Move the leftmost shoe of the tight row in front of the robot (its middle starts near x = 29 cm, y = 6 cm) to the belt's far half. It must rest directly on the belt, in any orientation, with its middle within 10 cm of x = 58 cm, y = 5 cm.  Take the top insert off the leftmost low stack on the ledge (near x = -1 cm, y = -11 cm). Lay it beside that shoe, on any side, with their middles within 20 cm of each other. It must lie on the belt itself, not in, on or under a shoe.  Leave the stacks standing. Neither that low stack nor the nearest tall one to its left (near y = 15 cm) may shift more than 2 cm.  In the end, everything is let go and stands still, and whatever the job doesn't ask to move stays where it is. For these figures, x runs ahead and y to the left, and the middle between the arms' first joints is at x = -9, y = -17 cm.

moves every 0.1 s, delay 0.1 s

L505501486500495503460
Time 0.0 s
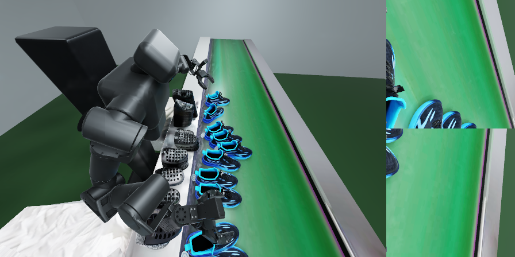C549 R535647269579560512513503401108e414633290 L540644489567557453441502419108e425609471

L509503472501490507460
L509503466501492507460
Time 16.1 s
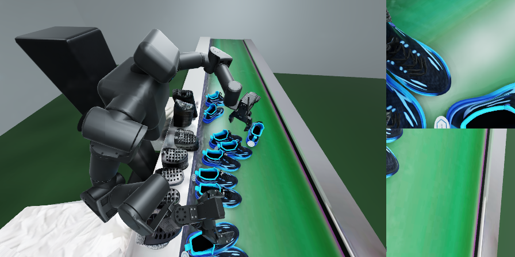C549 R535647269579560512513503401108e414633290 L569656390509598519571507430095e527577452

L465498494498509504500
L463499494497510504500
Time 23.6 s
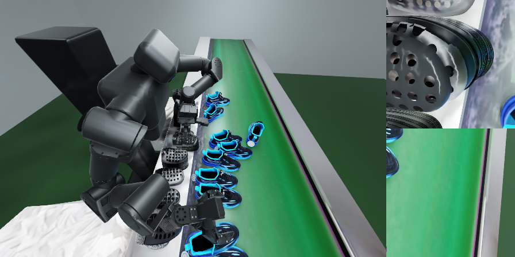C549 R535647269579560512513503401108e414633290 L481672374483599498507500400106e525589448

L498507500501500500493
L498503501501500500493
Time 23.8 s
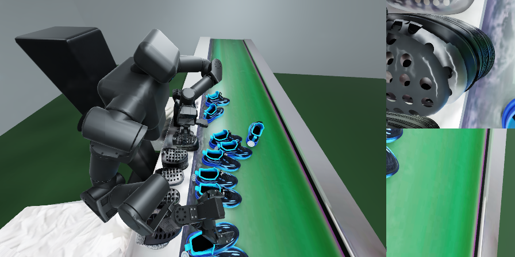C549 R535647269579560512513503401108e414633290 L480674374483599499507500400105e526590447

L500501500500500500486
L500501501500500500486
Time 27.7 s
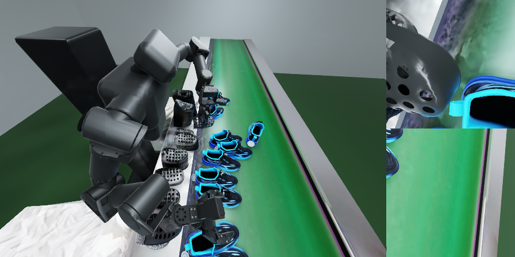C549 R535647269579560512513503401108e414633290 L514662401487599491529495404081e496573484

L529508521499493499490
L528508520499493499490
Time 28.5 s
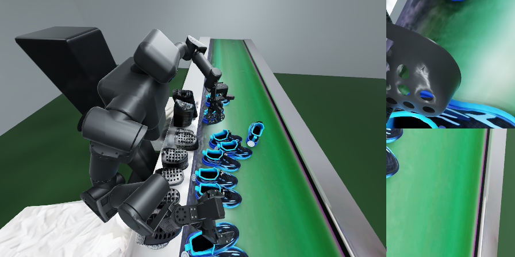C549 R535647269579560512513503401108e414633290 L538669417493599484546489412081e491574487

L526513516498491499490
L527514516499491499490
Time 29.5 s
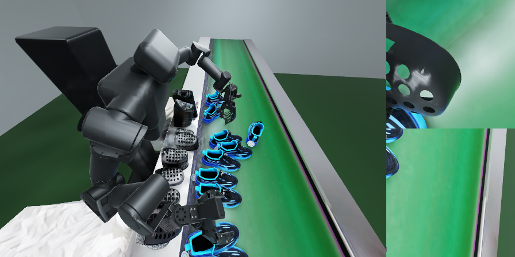C549 R535647269579560512513503401108e414633290 L568682429504597477571481432081e500581481

L528520504498493499490
L528519504499494500490
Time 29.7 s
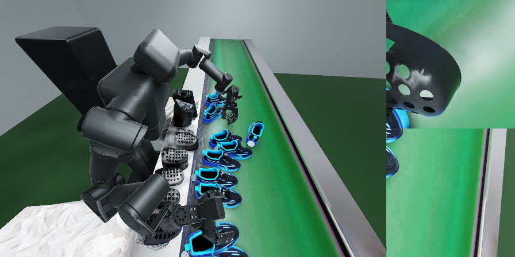C549 R535647269579560512513503401108e414633290 L574686430506597475574479436081e503584478

L527520504499493500490
L527521503498493499490e512526480
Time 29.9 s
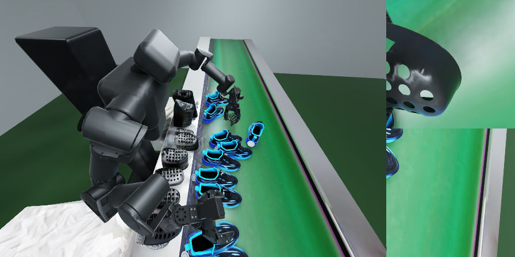C549 R535647269579560512513503401108e414633290 L580689430507597475577479440081e506587474

L524521504499494499490e509528480
L513516501499495500490
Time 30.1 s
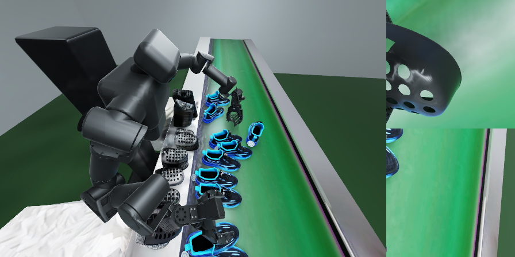C549 R535647269579560512513503401108e414633290 L585693432510596475579477444081e508591471

L505515497
L503517496
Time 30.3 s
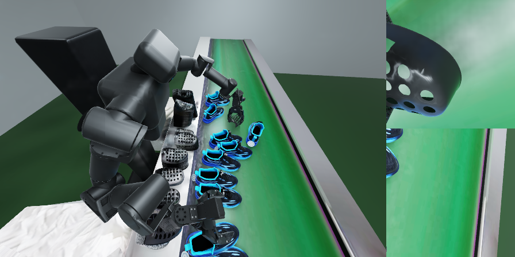C549 R535647269579560512513503401108e414633290 L587695432510596475581477446081e510594468

L502518495e503518486
L500516496e500519488
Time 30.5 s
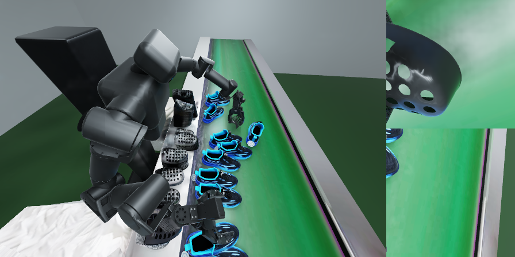C549 R535647269579560512513503401108e414633290 L588698431510596475580477445081e510596466

L500513495
L500510496
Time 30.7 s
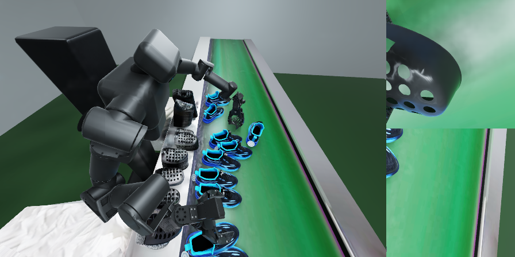C549 R535647269579560512513503401108e414633290 L588700430510596475581477445081e510599464

L500508497
L500508497
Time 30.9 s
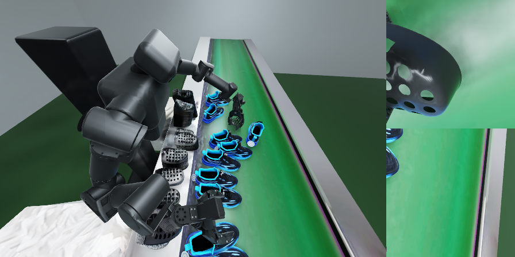C549 R535647269579560512513503401108e414633290 L589701430510596475581477446081e511600463

L500509497e500512492
L499509497e499513491
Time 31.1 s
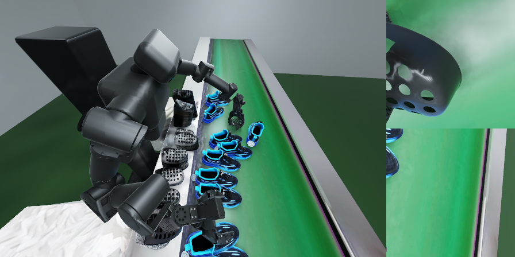C549 R535647269579560512513503401108e414633290 L589703430510596475580477445081e511601462

L499508496
L498505498
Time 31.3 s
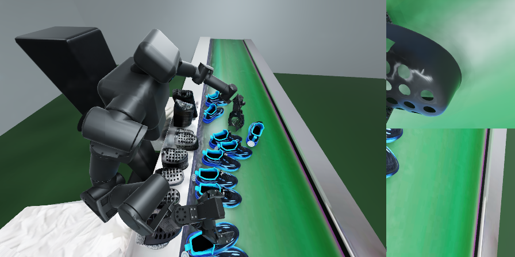C549 R535647269579560512513503401108e414633290 L589704430510596475581477445081e511603461

L498503498
L499502498
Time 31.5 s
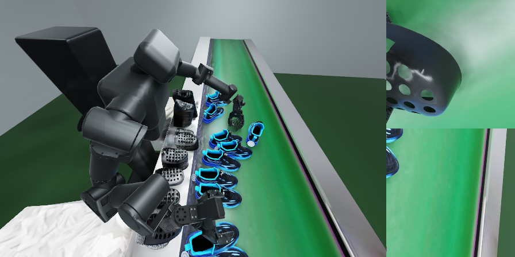C549 R535647269579560512513503401108e414633290 L589704430510596475581477445081e511603460

L499502499
L499502499
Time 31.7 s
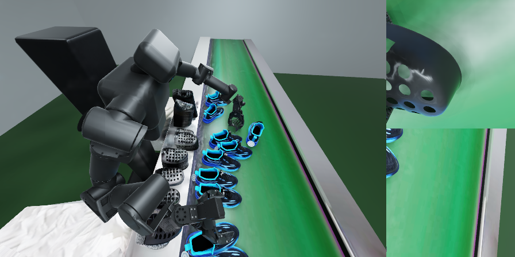C549 R535647269579560512513503401108e414633290 L589704430510596475581477445081e511603460

L499502498
L499502498
L499502498
L499501498
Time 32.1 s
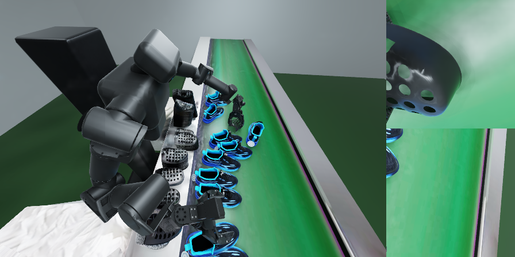C549 R535647269579560512513503401108e414633290 L589704430510596475581477445081e511603460

hold
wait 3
L499501499500500501528
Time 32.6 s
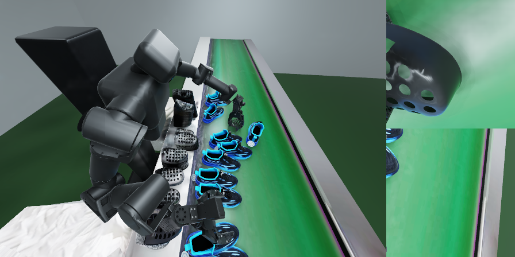C549 R535647269579560512513503401108e414633290 L589704429510596475581477445081e511603460

L499501500500500500528
L500500500499500500523
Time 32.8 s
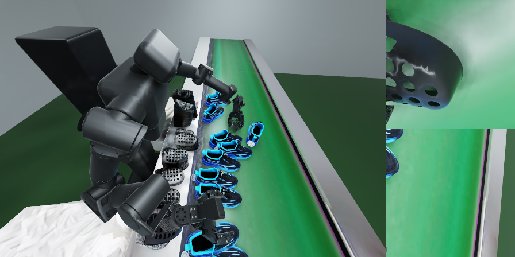C549 R535647269579560512513503401108e414633290 L589705429509596474581478445098e511603460

L500500501500500500510
hold
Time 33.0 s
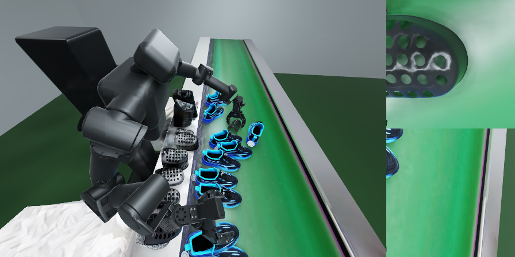C549 R535647269579560512513503401108e414633290 L589705429509596474581478445109e511603460

hold
hold
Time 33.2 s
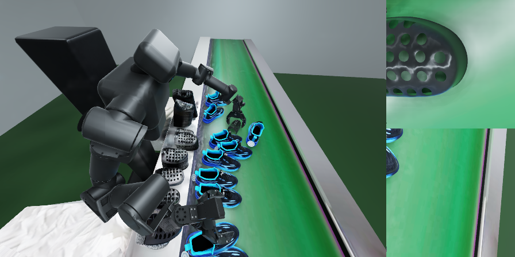C549 R535647269579560512513503401108e414633290 L589705429509596474581477445109e511603460

hold
L495479501
L491458501499500500500
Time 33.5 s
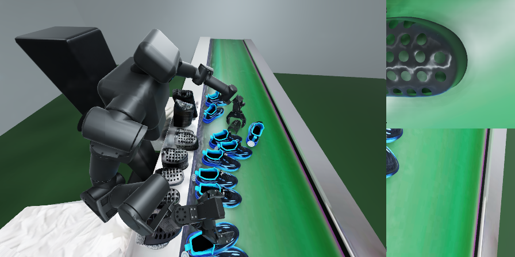C549 R535647269579560512513503401108e414633290 L588702429509596475581478445109e509602463

L489446502
L486447501e475487529
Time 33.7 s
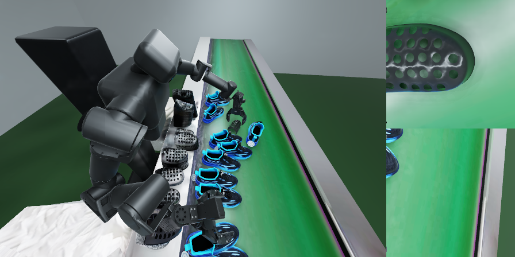C549 R535647269579560512513503401108e414633290 L586691430509596474581478446109e505598469

L483448500e474489525
L482449501
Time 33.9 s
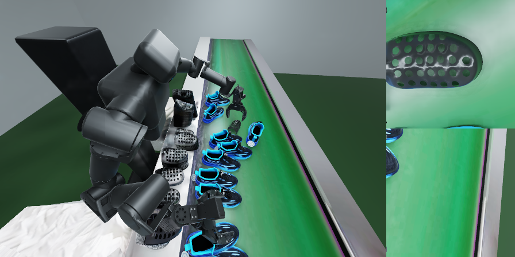C549 R535647269579560512513503401108e414633290 L582681430509596474581478445109e501595475

L489470501
L497490501
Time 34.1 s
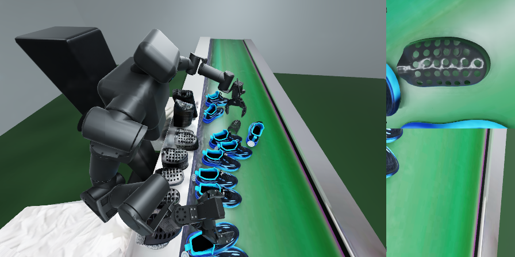C549 R535647269579560512513503401108e414633290 L580673430510596474581477446109e498593478

L498501499
hold
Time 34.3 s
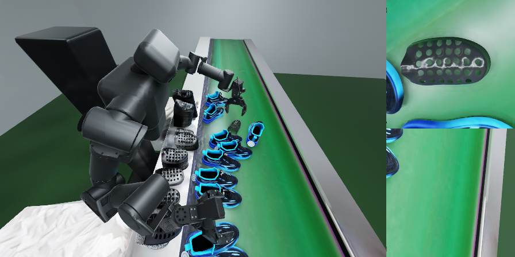C549 R535647269579560512513503401108e414633290 L580673430510596474581477445109e497592479

hold
hold
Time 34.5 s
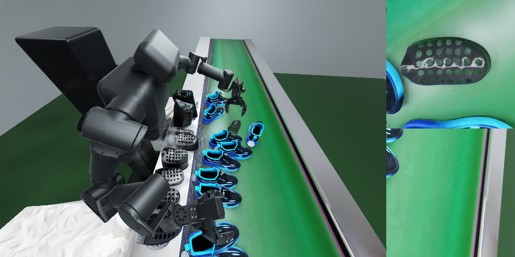C549 R535647269579560512513503401108e414633290 L580673430510596474581477445109e497592479

hold
hold
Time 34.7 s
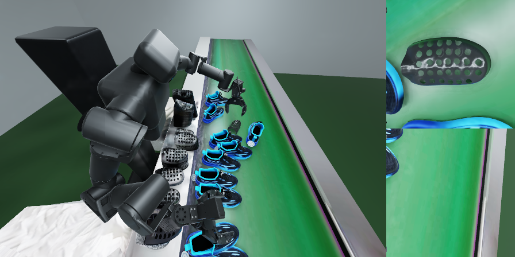C549 R535647269579560512513503401108e414633290 L580673430510596474581477445109e497592479

hold
hold
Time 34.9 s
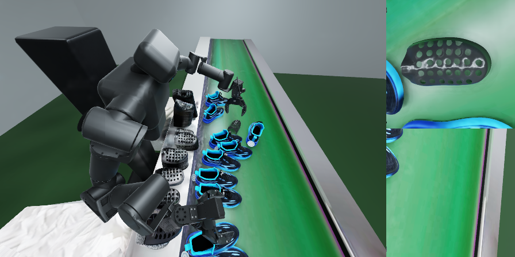C549 R535647269579560512513503401108e414633290 L580673430510596473581477445109e497592479

hold
hold
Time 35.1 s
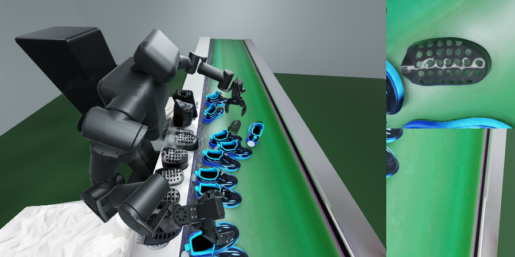C549 R535647269579560512513503401108e414633290 L580673430510596473581477445109e497592479

hold
hold
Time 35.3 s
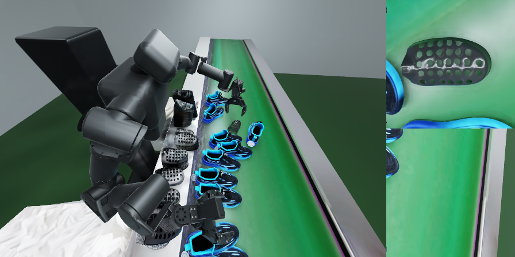C549 R535647269579560512513503401108e414633290 L580673430510596473581477445109e497592479

hold
hold
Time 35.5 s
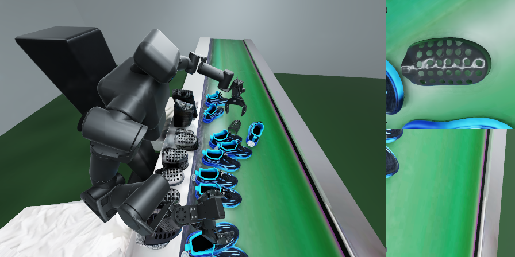C549 R535647269579560512513503401108e414633290 L580673430510596473581477445109e497592479

done
